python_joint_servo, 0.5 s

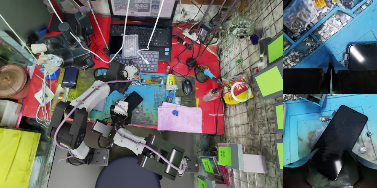R joints 70 110 60 -20 61 68, 248 67 28, 88 -15 -45, -17 -99 0, 53. L joints -18 107 66 -22 16 15, 371 69 19, 33 -40 -86, -63 -77 12, 0. Camera 79 -26 885, 29 1 -96, 7 -100 1
right.servo_j([1.228, 1.927, 1.045, -0.357, 1.073, 1.194])
right.gripper.move(0.053)
left.servo_j([-0.312, 1.869, 1.159, -0.386, 0.282, 0.267])
left.gripper.move(0.000)

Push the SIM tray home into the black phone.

right.servo_j([1.227, 1.930, 1.026, -0.346, 1.051, 1.195])
right.gripper.move(0.052)
left.servo_j([-0.339, 1.856, 1.128, -0.385, 0.260, 0.241])
